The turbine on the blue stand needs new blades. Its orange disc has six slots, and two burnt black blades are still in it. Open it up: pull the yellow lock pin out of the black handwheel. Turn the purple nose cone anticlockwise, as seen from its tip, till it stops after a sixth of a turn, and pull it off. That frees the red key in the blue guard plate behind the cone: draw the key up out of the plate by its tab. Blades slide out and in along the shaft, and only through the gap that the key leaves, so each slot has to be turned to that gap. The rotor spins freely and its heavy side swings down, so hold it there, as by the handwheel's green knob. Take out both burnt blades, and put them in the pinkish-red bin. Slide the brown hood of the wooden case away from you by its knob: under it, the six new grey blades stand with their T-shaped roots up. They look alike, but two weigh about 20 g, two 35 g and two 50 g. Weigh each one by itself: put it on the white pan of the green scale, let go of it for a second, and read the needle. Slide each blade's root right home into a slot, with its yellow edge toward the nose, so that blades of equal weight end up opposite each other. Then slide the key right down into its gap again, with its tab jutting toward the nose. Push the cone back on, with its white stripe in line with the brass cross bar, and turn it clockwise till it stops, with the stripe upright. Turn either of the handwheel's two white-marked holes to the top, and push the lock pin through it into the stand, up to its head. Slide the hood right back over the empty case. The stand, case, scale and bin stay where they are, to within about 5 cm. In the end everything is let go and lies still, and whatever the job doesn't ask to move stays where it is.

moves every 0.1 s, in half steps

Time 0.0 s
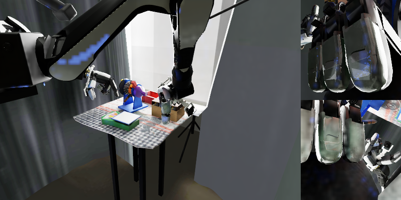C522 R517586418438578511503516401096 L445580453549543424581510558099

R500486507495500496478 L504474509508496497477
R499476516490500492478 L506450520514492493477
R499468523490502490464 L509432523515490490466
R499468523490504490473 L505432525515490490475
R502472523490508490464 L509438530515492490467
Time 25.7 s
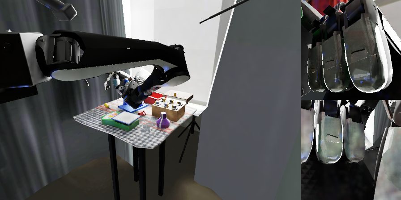C522 R477566470423485562439546436010 L463589494548555432571522568015

R512500489
R512500489
R513500486
R511502488
R512504489
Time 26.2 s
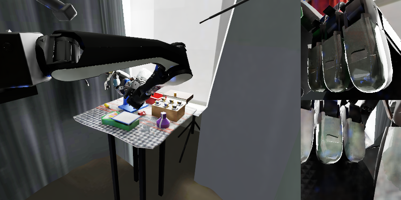C522 R479565468424484562439547437010 L463589494548555432571522568015

R511504488
R509504489
R507504493
R501504494
R497506495
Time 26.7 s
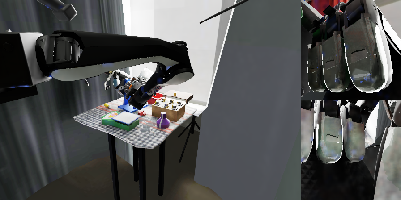C522 R482564467424484563438548438010 L463589494548555432571522568015

R495506496
R495506496
R495506496
R498506497
R499504498
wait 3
R518478497500490493494
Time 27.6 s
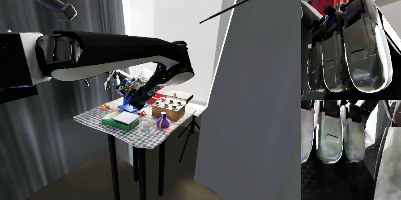C522 R481565467422485561440547435010 L463589494548555432571522568015

R535456495503480486494
R562426530500472468494 L486494487
R579408565496466452494 L475488474
R598436595480480450494 L468478468
R615478613465498453494 L471468472
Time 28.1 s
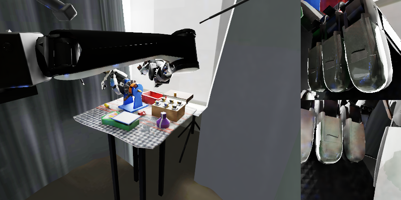C522 R493550478409514538474554420010 L458587489548555432570522567015

R602528605447514462494 L478460479
R579562596438522463494 L485456486
R538590569432526472494 L494460495
R521612551431534470494 L497466499
R506620537437544468494 L501476504
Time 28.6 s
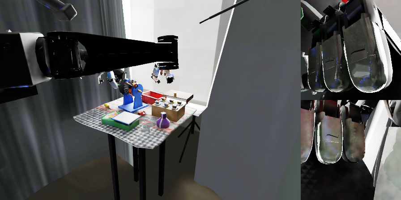C522 R509569494427557537464513408010 L456576487550554432570522568015

R507624534443552459494 L502482506
R493604525463538472494 L501492504
R478586518481522486494 L498498501503502505490
R482576510491508494494 L496504498502504506490
R497570502 L492510496502504506490
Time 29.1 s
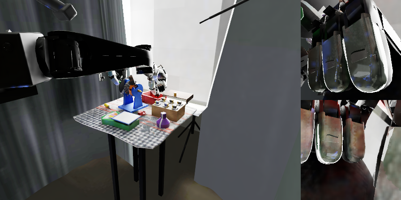C522 R508591499446576536445500417010 L458572489552554433569520569015

R503542501499500498524 L492512496502504506490
R500516500499500498524 L491512494502504506490
R498498504502500499516 L492512496502504506490
R498494504503500501512 L492512496502504506490
R498498501500498500508 L494510495501504504490
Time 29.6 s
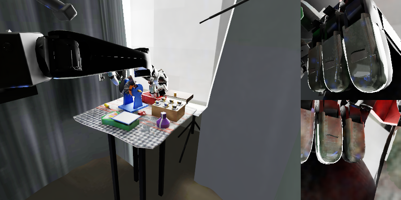C522 R509595498448577536444500417023 L458573489550554433570520569015

R497498502500498500506 L495508496
R499498503501500502505 L496506498
R500498500500500500505
R500498500500500500505
hold
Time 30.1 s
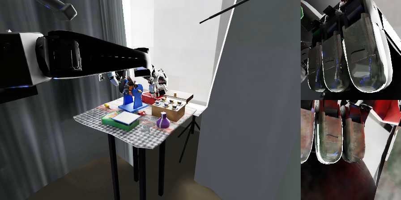C522 R509595498447577536444500417024 L457573488549555432570521568015

hold
hold
hold
R500462500 L499502498
R500424500 L497504499
R493394497519480514500 L499504498
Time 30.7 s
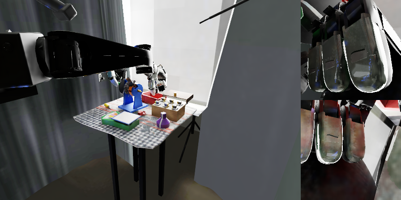C522 R507586499445576535447500415024 L457574488549555432570521568015

R492386488535458527500
R499386471549450529500
R508382465559458529500
R494402453558464523500
R498436462542484515500
